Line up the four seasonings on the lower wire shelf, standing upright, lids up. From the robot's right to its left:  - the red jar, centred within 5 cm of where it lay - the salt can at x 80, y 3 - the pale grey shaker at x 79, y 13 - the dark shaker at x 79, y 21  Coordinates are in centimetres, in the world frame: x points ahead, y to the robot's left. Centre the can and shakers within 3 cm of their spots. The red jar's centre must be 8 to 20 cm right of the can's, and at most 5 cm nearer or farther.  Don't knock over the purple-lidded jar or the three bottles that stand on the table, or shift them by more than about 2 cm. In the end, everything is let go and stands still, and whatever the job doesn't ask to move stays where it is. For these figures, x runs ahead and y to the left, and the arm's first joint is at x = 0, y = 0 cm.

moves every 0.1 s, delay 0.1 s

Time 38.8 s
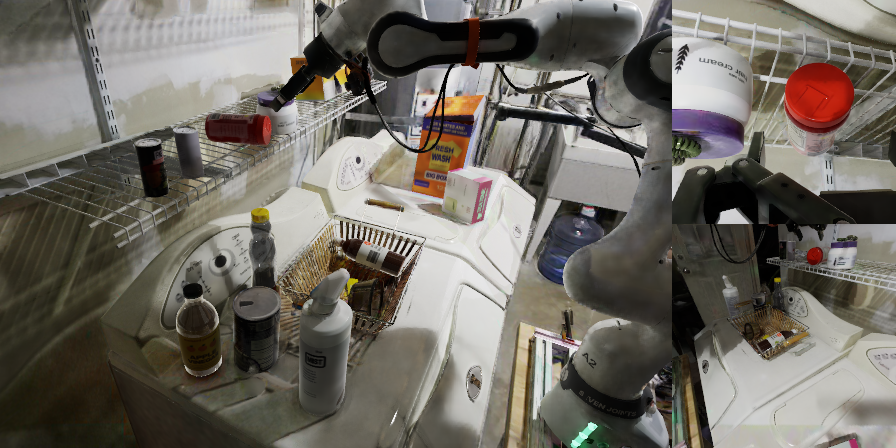C531 R469560464432572515483504402088e622528413

R471527501519499492500
R472524503517500492500
R475522507513501494500
R476522510510501495500
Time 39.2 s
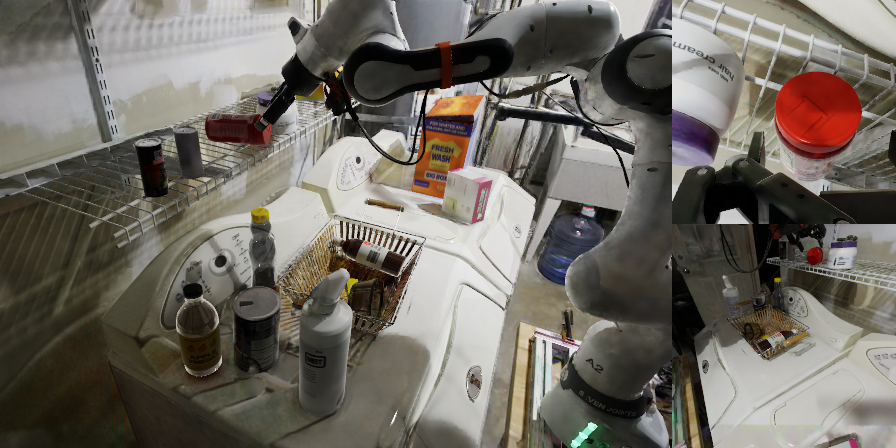C531 R460569463437574525486521403088e613528410

R478522511507501497500
R479524511504500498500
R483519508
R487516505
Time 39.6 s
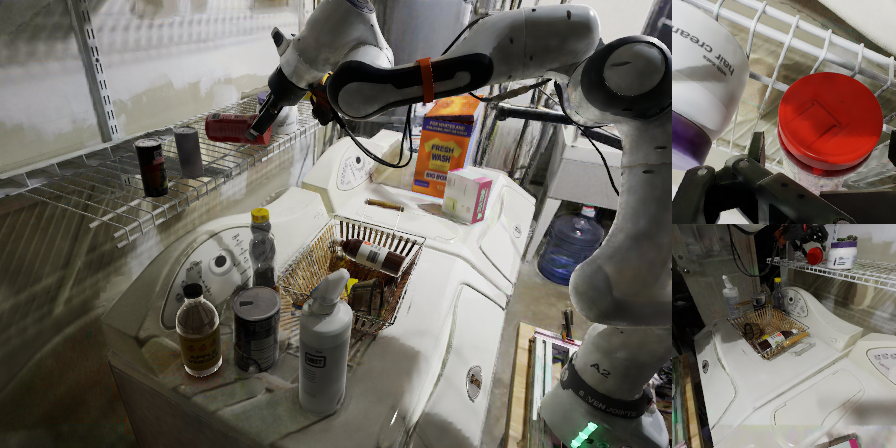C531 R456573466440574531486528405088e607530410

R490512503
R492510501
R494508499
R495508498
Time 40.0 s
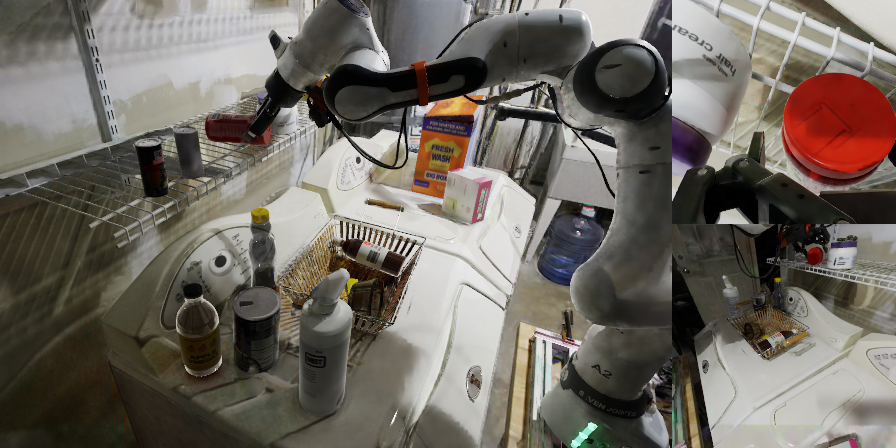C531 R455573467439573531486528405088e606531411

R496508498499500500460
R497506498499500500460
R497506498499500500460
R497506498499500500460
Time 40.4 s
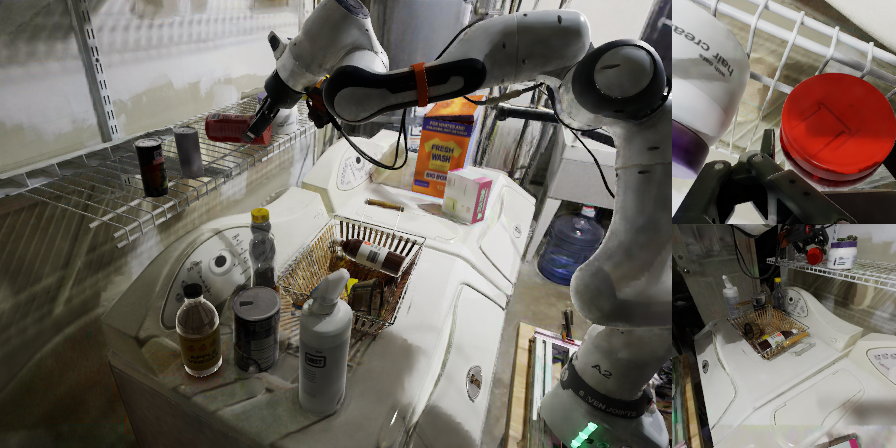C531 R455574466439573531486528405069e606531412

R497506498499500500460
R497506498499499500460
R497506498499499500460
R497506498
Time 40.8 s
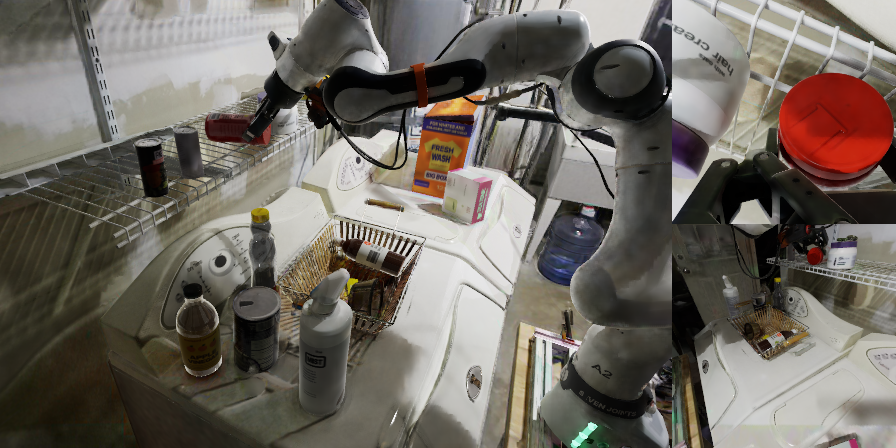C531 R454574467439573531485528405069e606532412

R498506498
R499506498
R500506498
R498493500502501499490
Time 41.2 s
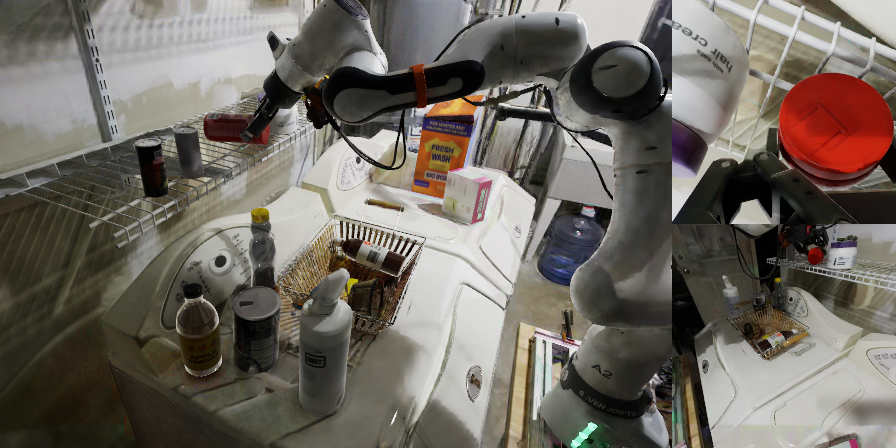C531 R454574467439573530486528405069e605532413

R496480502504502499490
R490461507511506498490
R485442514517509498490e472497476
R482432517521512497490
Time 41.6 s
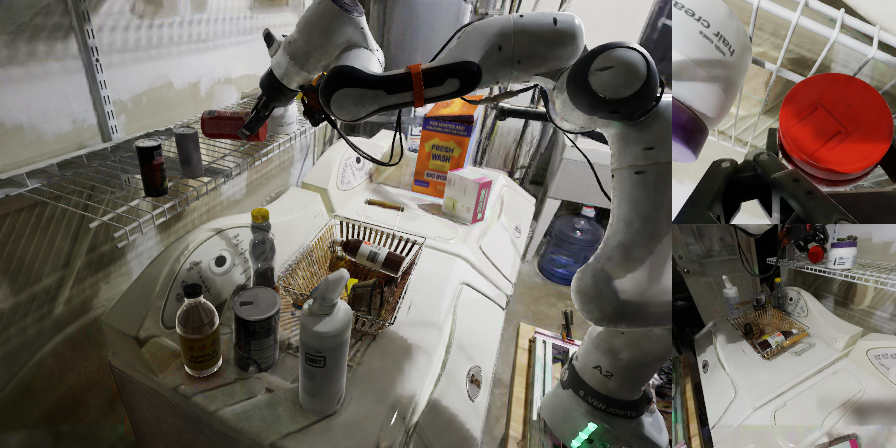C531 R451569468441572537484534407069e601533411

R483428518523513495490
R492442513525500489490
R498458510526487483490
R503474510530472474490
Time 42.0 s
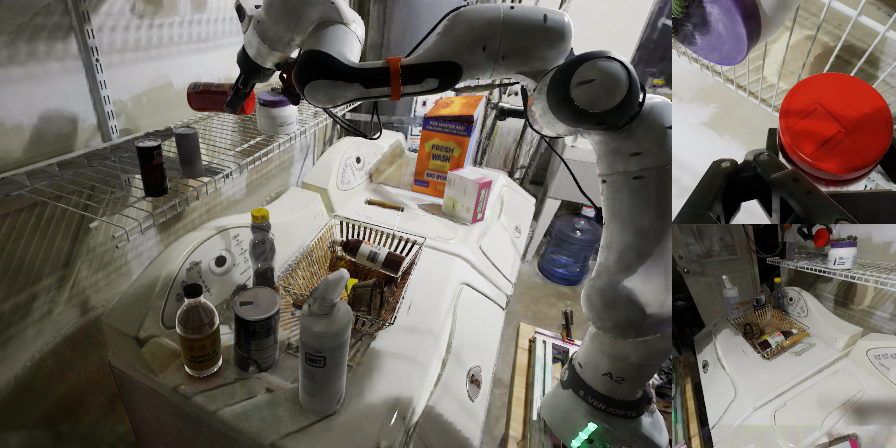C531 R445555469448566554486556418069e593534407

R505484513534463466490
R505488511536458462490
R505488507537455460490
R505487503537454460490e504497498
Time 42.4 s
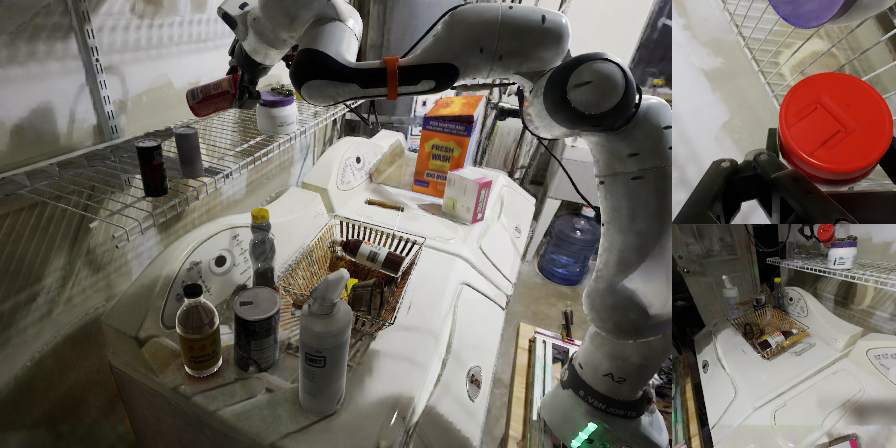C531 R445555472449565556538576447069e592535407

R505486502538454459490e505495497
R504485501538453459490
R504485500538453460490
R504485500538452460490
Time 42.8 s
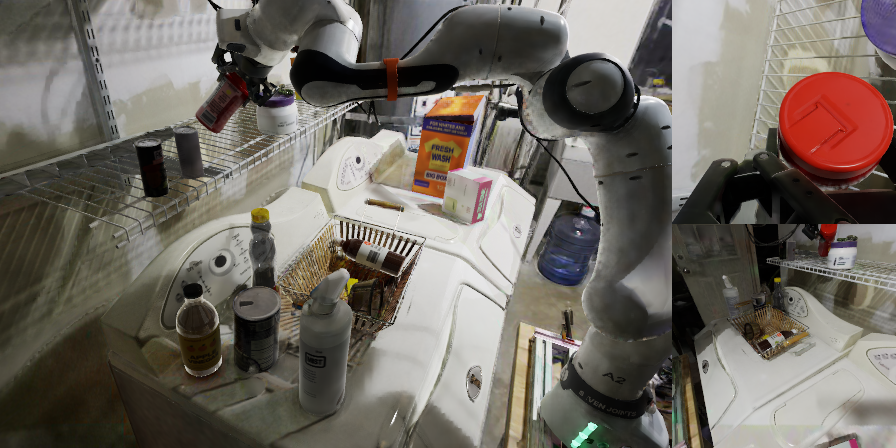C531 R445555472450566556581559503069e592535408

R504486500538452460490
R504488500535456464490
R504489500532460467490
R505496499522473478490
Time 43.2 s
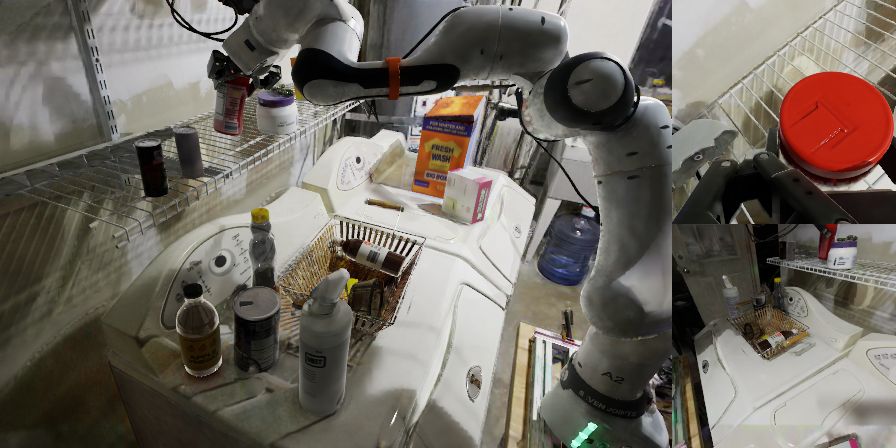C531 R445554473450565557582515555069e593536409

R505500499513484488490
R505503499507492495490
R505502498504495498490e508492494
R504500498503497499490e507492494
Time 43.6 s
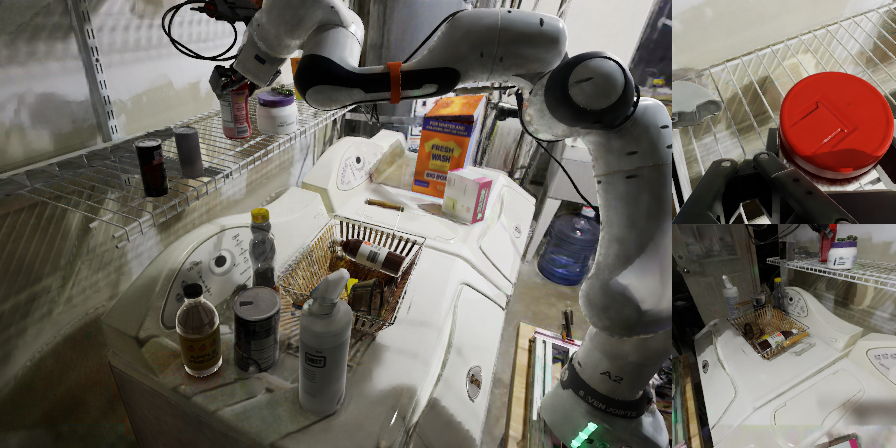C531 R445557473450566556576502565069e593536410

R505499499503498500490
R506498499
R506501499
R507501499
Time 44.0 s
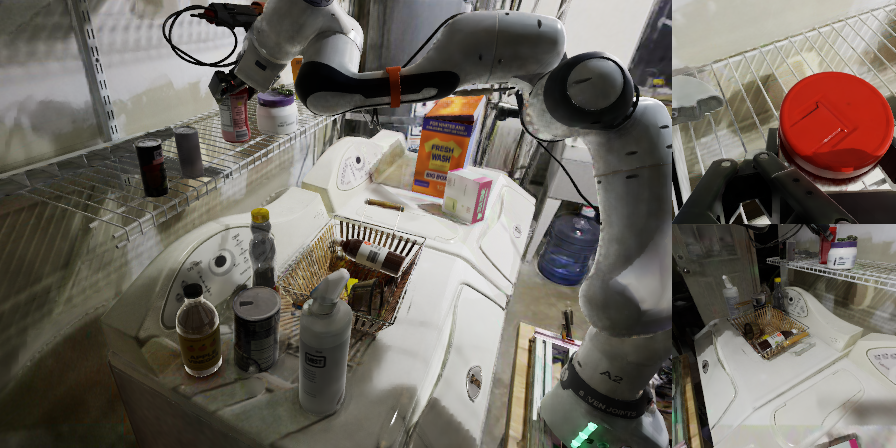C531 R445559473449565556575502566069e594536410

R508501499
R508501499
R508501499
R508501499
R509501499
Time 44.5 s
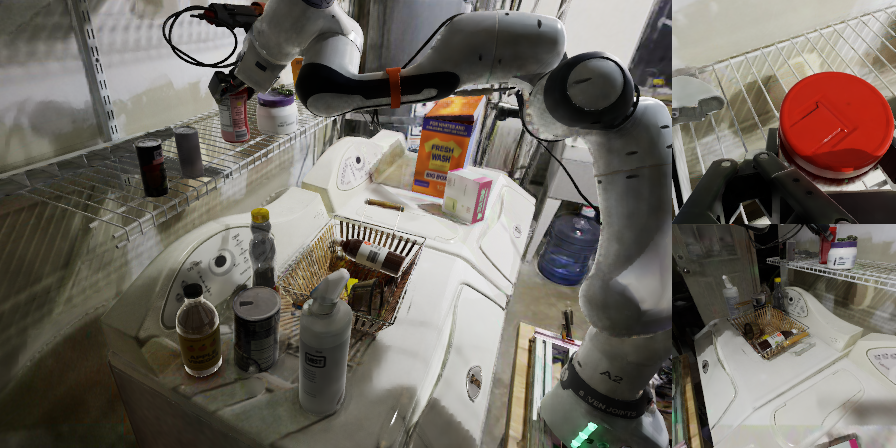C531 R444558473448564556574501567069e594536410

R509501499
R509502500
R508502500
R505502500
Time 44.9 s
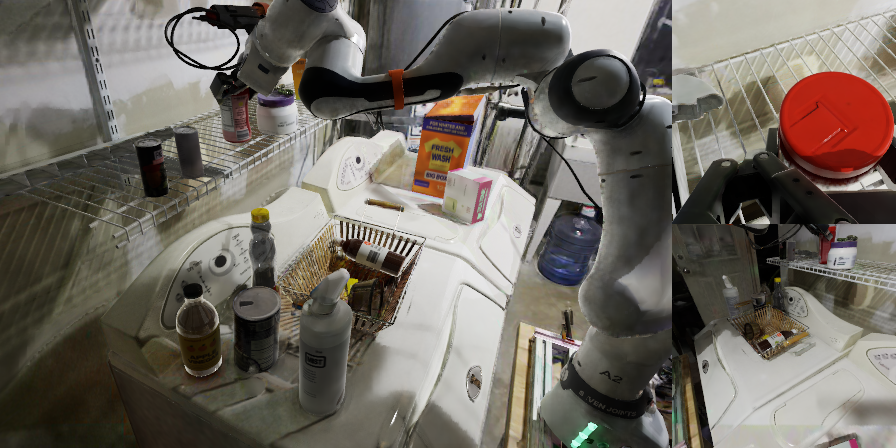C531 R446558473448563558574500567069e595534409

R503502500
R501502499
R499502499
R499502499
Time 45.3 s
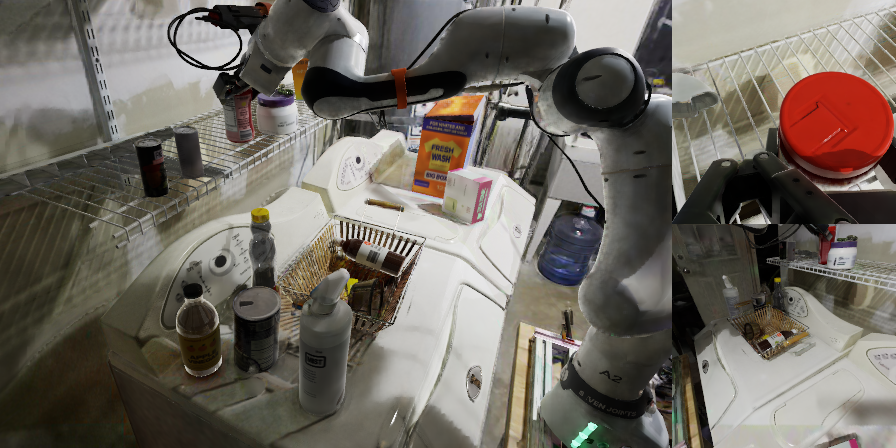C531 R447558473449564558575500566069e596533408

R498502499
R498502499
R498502499499499499519
R498502499499499499519
R498502499499499499519
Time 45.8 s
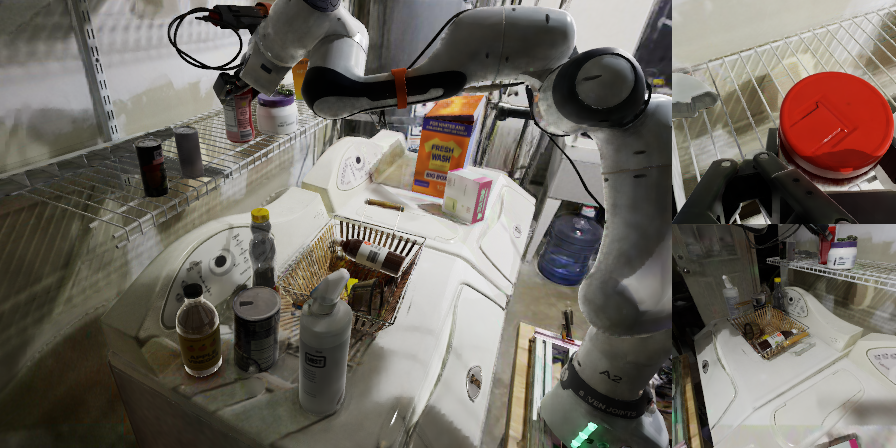C531 R447559473449564558575500566075e596533408

R498499499499499500512
R497493499
R497492500
R497492500
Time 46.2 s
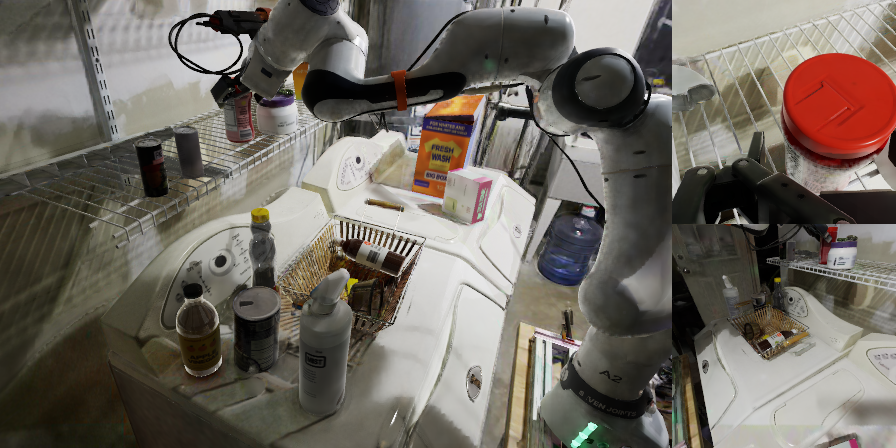C531 R447561473450565557575500566088e596533408

R497493500
R497495499
R498498500
hold
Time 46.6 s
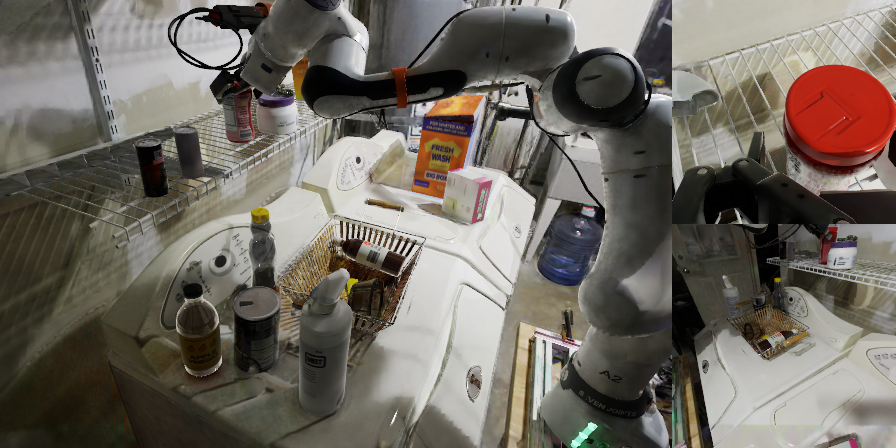C531 R447558472449564557574500567088e596533408

R499502501
R506494494500500500500
R513484487501501501500
R520480478498502503500
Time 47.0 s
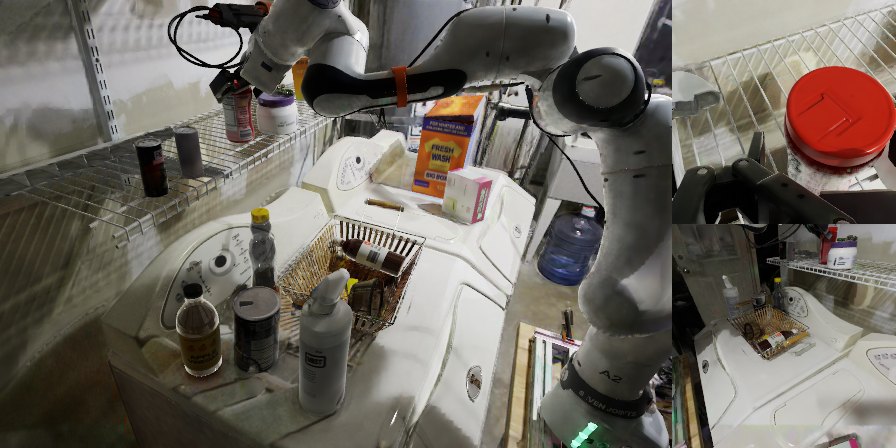C531 R447557472448564556574502567088e597532407

R527481471495504506500
R530489467490507509500
R529497467487509512500
R527507470484510513500
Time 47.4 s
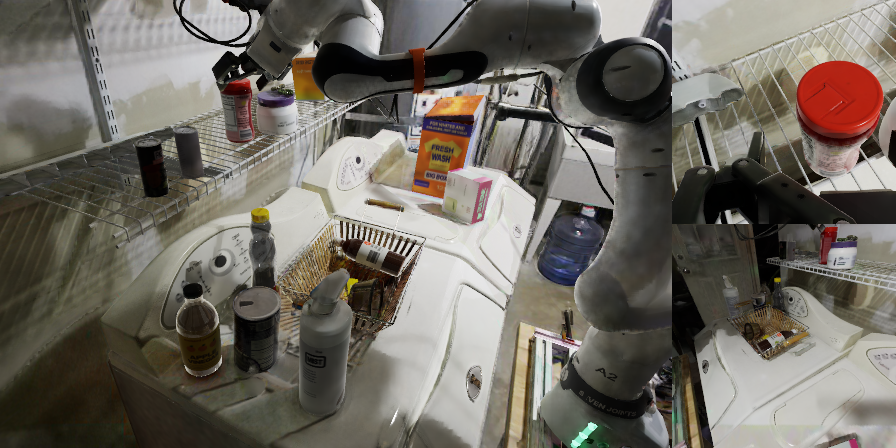C531 R452550462443566549575515565088e603528403

R525514474483511513500
R523517477482512513500
R522518478481513513500
R521518477480513512500e513481448
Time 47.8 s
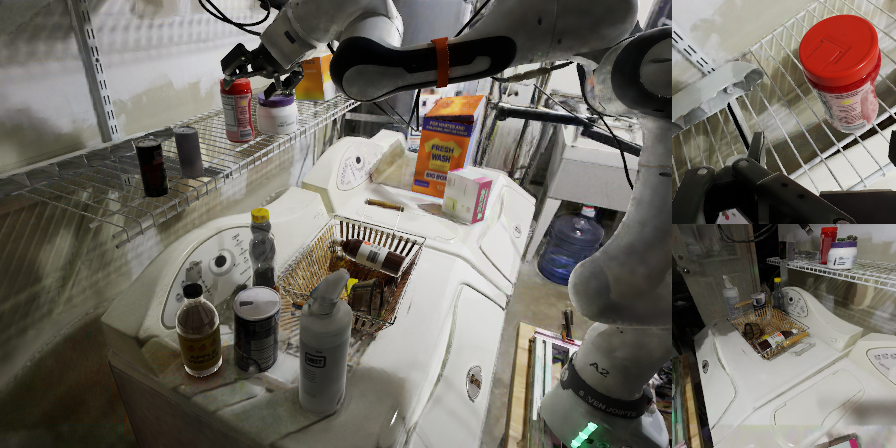C531 R456552453437568538575539553088e610522396

R521519477480514510500e506482438
R519520482484513507500
R516521490490513504500
R514526491488513503500
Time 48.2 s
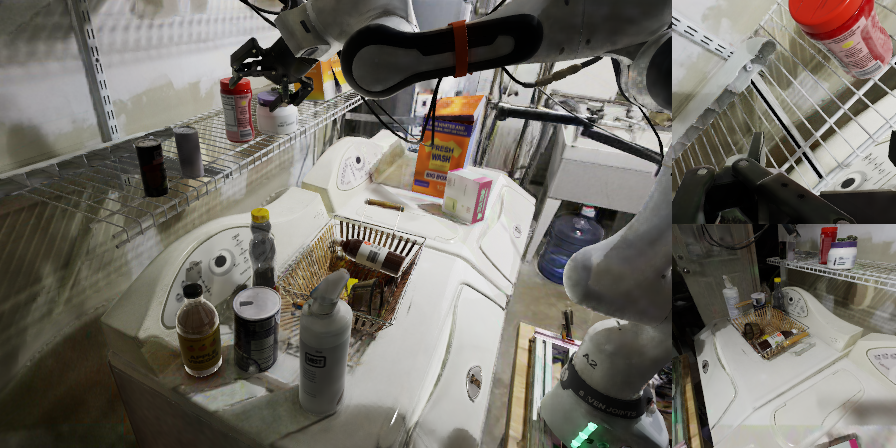C531 R460552444433569528574556537088e615519388

R513528487483513505500
R513527481479513507500
R513526475477513507500
R513526471476512507500
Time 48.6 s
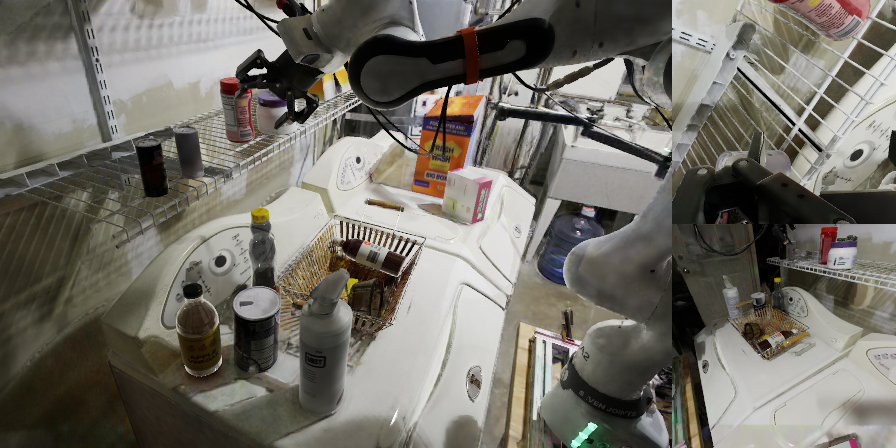C531 R463559438434572523575564516088e619518387

R512528468476512506500
R512530467476512505500
R511533465476513503500
R511535464476513502500
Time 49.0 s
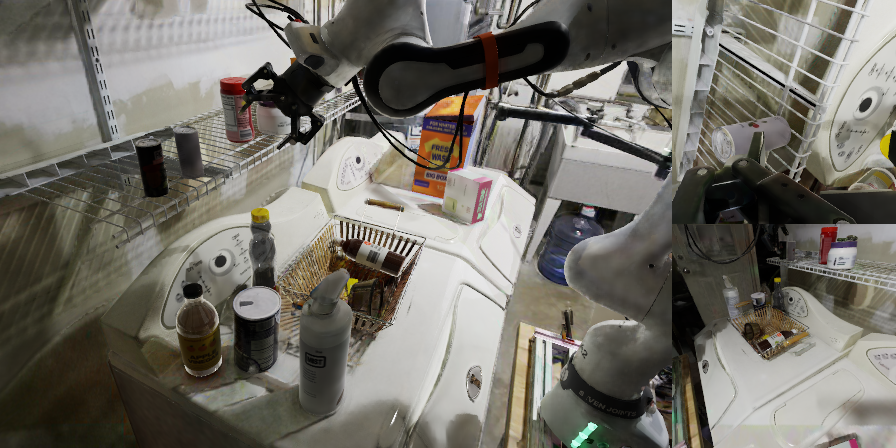C531 R466565427433573512573568492088e624518391

R510536464476513501500e511502510
R509537464477513501500e509502508
R509539466477513500500
R508540465477513499500
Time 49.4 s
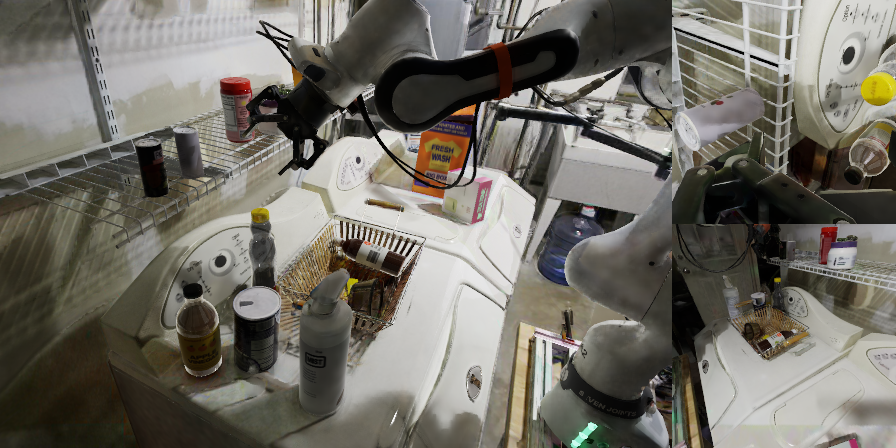C531 R469573416434575502571563469088e627519393

R507542466477513498500
R506542467478513497500
R506544469479514496500
R506545471479514496500
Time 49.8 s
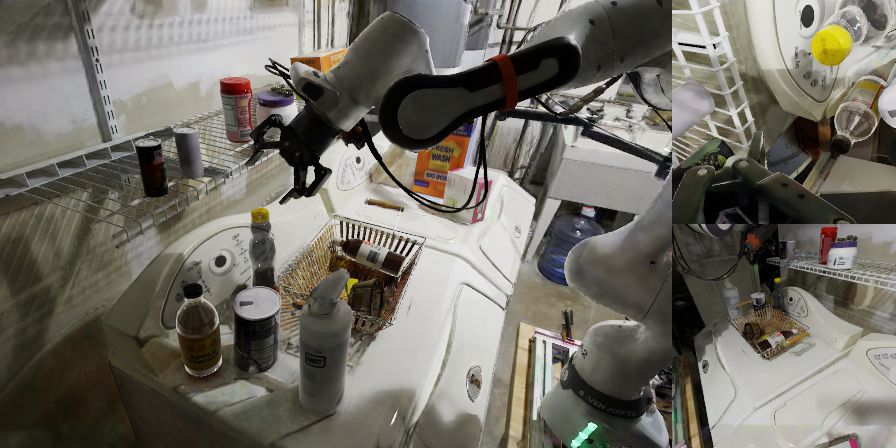C531 R471582405437577491569551448088e627519394

R505548474480514495500
R505550477481514494500
R505551481482515493500
R504552484483515492500
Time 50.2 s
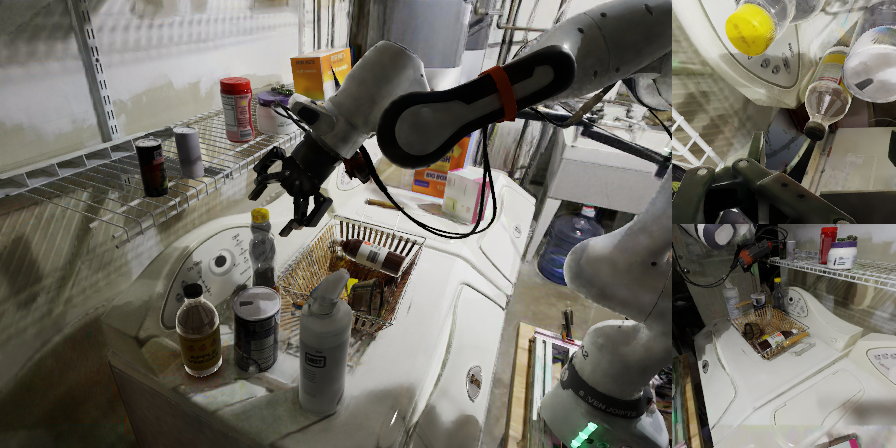C531 R473594395440578481566534432088e625519395

R503553487484516491500e479502499
R502552490486515491500e477502498
R501542496491513493500
R501537499493512494500
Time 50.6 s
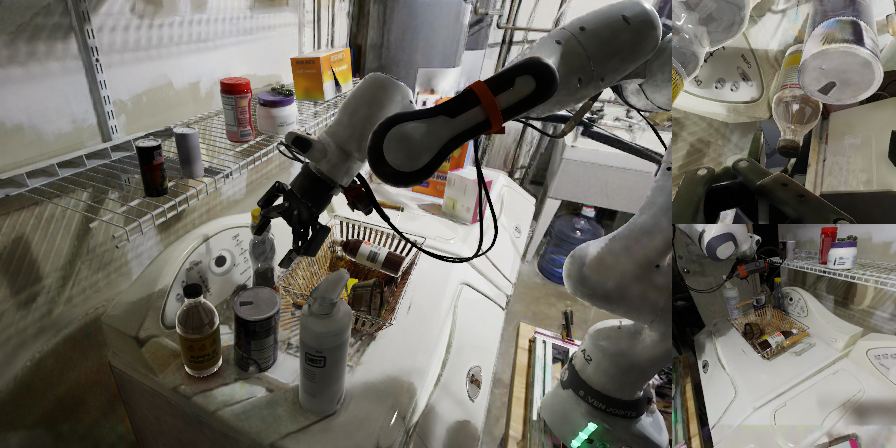C531 R474606388445579473560515422088e621520396

R501533502495511494500
R501532503496510495500
R501530504498510495500
R501526505499509496500
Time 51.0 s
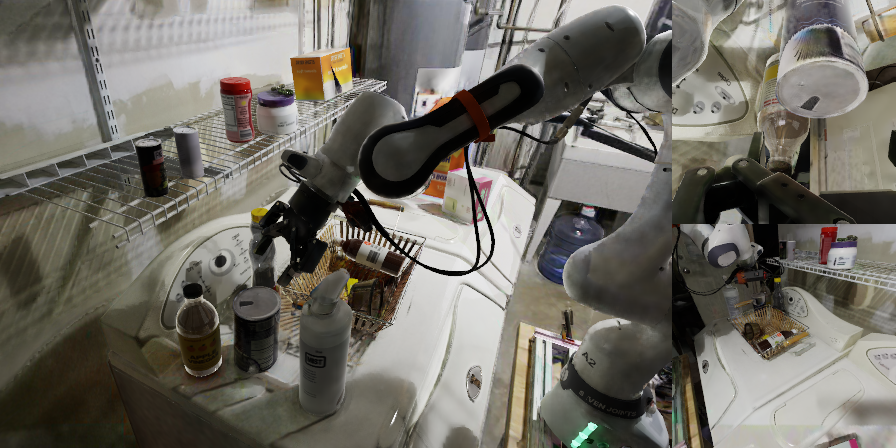C531 R475612385447579469556506418088e618521397

R501523507500508496500
R501522508501508496500
R501521509501508496500
R501520509501508496500
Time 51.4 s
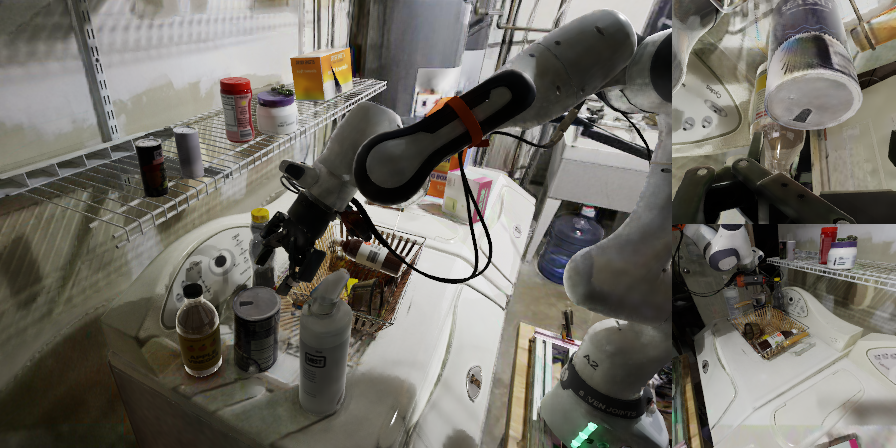C531 R475615384448579467554501416088e616521397

R501520509501507497500
R501517510502507497500
R501514510503506498500
R501511511503506498500
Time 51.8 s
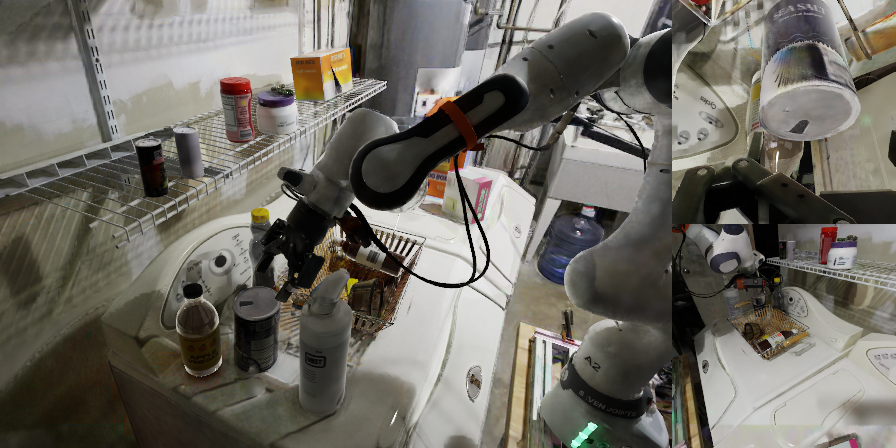C531 R475618383449579466553498415088e615521397

R501510511504506499500
R501510512504505499500
R502511512504505499500
R502510510504504498500
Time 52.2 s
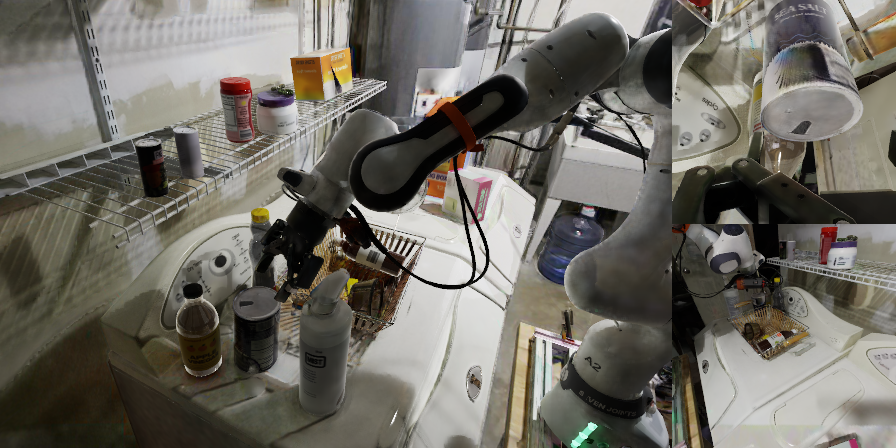C531 R474619384448579468551498414088e614521396

R502508506503503498500
R501504503502502499500
R501502502
hold
